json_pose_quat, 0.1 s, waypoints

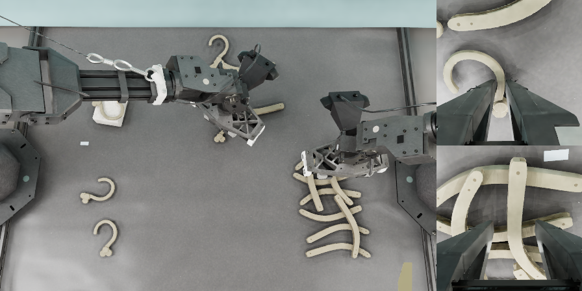R 28 -243 25, -2 0 -100, 7 -100 0, 33. L 122 -21 17, 0 0 -100, -57 -82 0, 7. Camera -154 -12 818, 28 1 -96, 2 -100 0
{"right": {"position": [0.028, -0.243, 0.025], "rotation": [0.002, -0.999, -0.037, 0.009], "gripper": 0.033}, "left": {"position": [0.122, -0.021, 0.017], "rotation": [0.000, 0.953, -0.302, 0.001], "gripper": 0.007}}

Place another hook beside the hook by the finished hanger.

{"right": {"position": [0.028, -0.243, 0.026], "rotation": [0.002, -0.999, -0.038, 0.010], "gripper": 0.000}, "left": {"position": [0.122, -0.021, 0.018], "rotation": [-0.001, 0.953, -0.302, 0.000], "gripper": 0.021}}
